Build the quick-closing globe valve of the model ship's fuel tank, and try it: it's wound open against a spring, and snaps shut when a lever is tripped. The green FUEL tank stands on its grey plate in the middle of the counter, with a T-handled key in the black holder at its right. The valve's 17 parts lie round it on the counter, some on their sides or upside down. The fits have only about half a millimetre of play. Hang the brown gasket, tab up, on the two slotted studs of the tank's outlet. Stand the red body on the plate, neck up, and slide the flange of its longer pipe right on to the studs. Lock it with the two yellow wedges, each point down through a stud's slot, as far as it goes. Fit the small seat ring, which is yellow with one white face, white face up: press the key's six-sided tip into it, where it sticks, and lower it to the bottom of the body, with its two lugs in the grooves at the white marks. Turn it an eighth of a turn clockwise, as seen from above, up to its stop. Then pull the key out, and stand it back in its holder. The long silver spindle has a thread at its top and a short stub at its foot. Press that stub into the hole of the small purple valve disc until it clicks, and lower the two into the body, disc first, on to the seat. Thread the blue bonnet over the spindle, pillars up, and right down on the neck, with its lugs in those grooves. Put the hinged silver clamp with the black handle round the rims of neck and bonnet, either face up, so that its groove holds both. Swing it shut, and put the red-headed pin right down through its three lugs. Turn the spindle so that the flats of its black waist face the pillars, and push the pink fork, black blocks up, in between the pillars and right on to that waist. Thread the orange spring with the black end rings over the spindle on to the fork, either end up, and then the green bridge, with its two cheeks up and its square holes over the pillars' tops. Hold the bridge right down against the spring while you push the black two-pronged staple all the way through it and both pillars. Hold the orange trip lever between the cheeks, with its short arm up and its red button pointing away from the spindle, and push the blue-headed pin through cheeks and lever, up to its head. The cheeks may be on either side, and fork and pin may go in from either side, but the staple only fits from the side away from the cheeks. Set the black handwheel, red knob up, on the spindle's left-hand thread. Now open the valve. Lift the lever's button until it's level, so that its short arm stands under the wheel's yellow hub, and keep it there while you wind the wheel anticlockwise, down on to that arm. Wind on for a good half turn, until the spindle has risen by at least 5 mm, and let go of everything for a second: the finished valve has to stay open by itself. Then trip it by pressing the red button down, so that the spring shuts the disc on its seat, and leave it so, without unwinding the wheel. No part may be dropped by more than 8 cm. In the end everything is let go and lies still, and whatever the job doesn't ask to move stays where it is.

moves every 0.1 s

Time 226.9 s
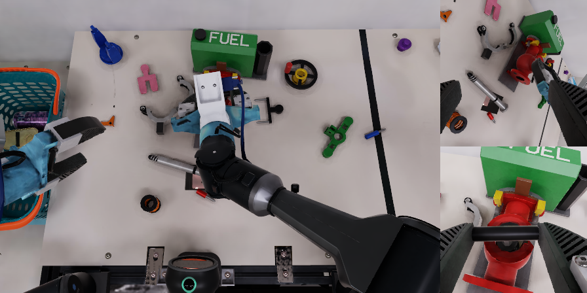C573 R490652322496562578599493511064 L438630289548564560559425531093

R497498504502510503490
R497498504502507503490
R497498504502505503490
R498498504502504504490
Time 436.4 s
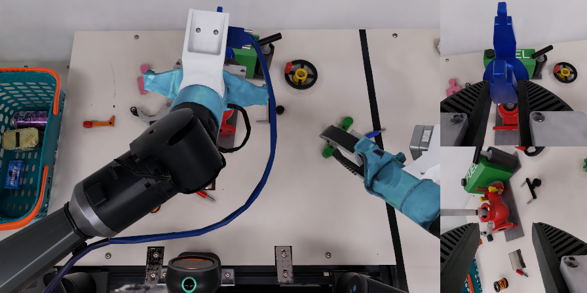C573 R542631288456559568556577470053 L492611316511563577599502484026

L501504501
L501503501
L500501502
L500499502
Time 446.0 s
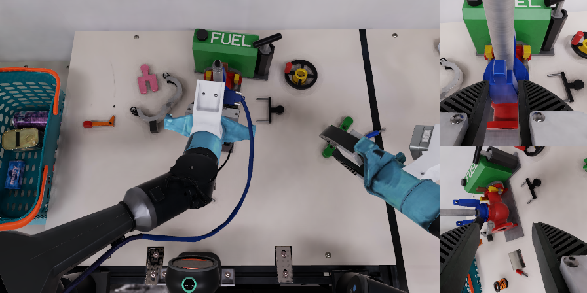C573 R542631288456559568556577470053 L492649317513562578599500484026

L500508500
L500506500
L500505500
L500505499
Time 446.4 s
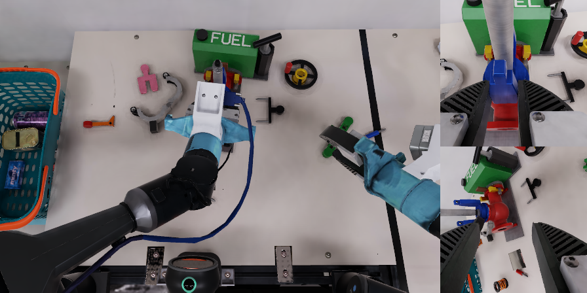C573 R542631288456559568556577470053 L492650317513561578599500484026

L501505499
L501505499
L500505500
L500505500
L500505500
L500505499
L500504499
L500504499
L499504500
L499504500
L500504500
L500504499
L500504499
L500504499
L500502499499499500524
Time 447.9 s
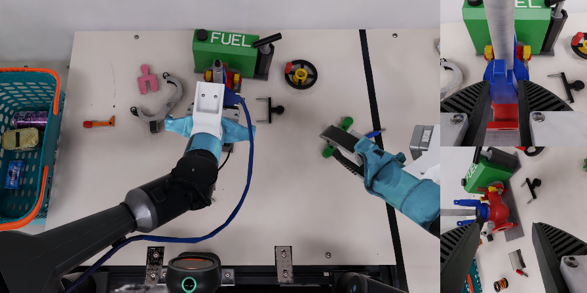C573 R542631288456559568556577470053 L492650317513561578599500484027

L499500500499499500524
L499500500499499500520
L500495500
L500494499
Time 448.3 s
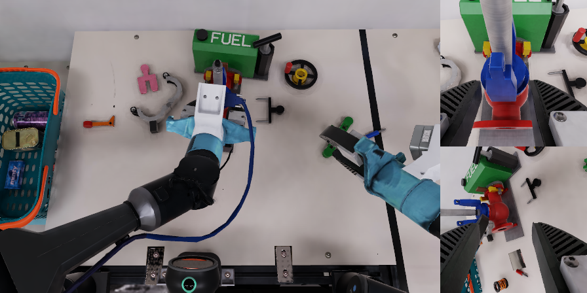C573 R542631288456559568556577470053 L492651316512562578599500484049

L500493500
L499494500
L499494500
L499494500
L499494500
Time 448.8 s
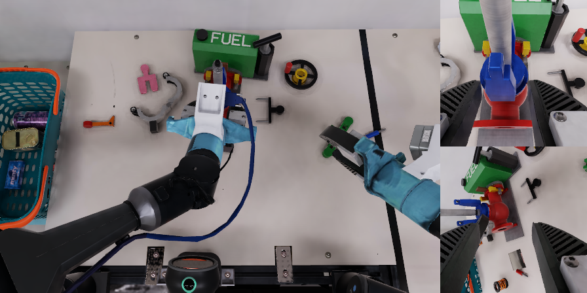C573 R542631288456559568556577470053 L493651316512562577599499485049

L499495500
L499496500
L498497501
L498498501
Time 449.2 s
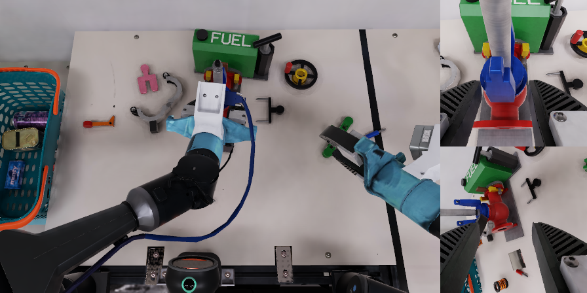C573 R542631288456559568556577470053 L493650316513562577599499484049

hold
hold
hold
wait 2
L499495493
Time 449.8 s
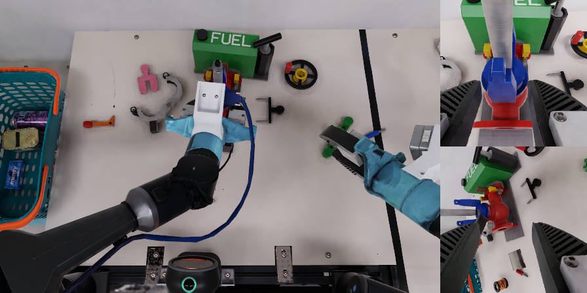C573 R542631288456559568556577470053 L492650316512562578599499485049

L498490487
L497488482
L497491477498501501500
L498505468492504502500
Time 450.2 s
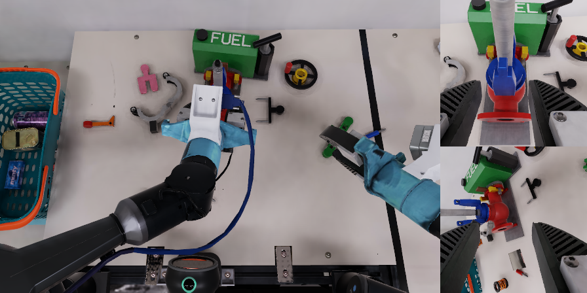C573 R542631288456559568556577470053 L492645312513562578599498485049

L499517461487507502500
L502526457483510502500
L505529456482512500500
L507523466486511499500
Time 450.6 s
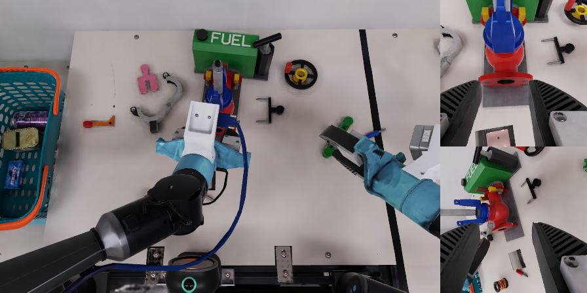C573 R542631288456559568556577470053 L490650300517574565598497479049

L512520465487512496500
L515519462486513495500
L513515469489511495500
L516512467489512493500
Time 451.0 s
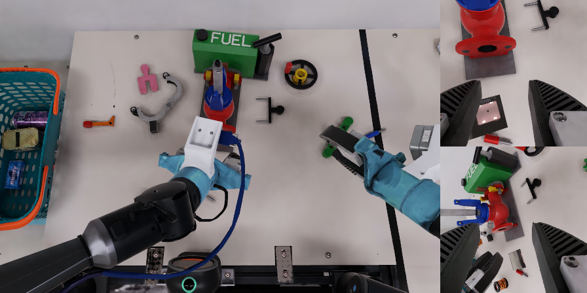C573 R542631288456559568556577470053 L493655289526582552594490469049

L518510463488513490500
L515507471491511491500
L517502471492510488500
L519498471493510485500
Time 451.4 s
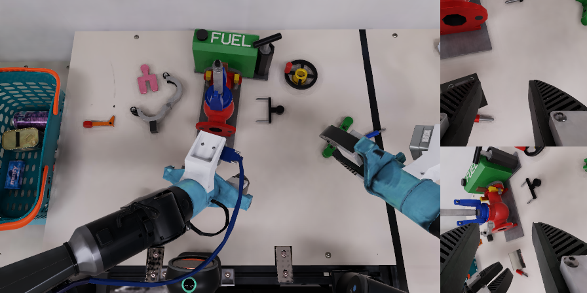C573 R542631288456559568556577470053 L497657279540583538588477460049

L520490475497509480500
L520484482499507477500
L514480499505500477500
L508478512508495478500
